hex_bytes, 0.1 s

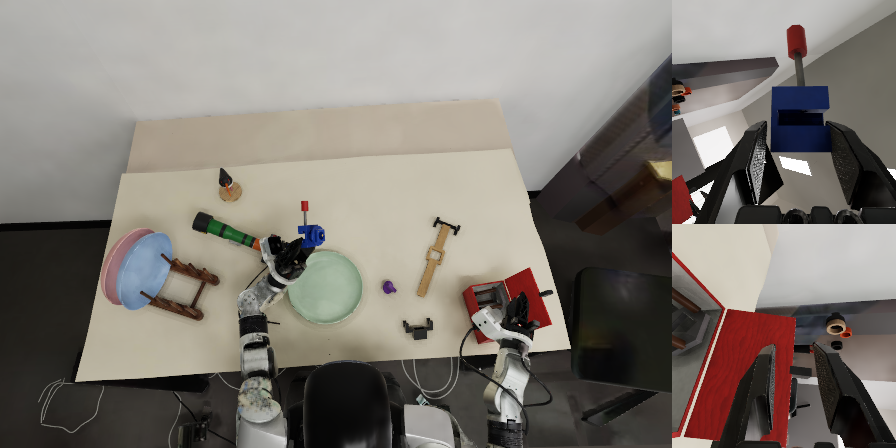R 413 862 227, 39 19 90, 20 -97 12, 26. L -54 797 336, 55 -71 44, -59 -70 -39, 41. Camera 1023, 1 90 43, 100 -1 0

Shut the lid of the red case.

8008138126F77CE919B1A800800800800800800FFF
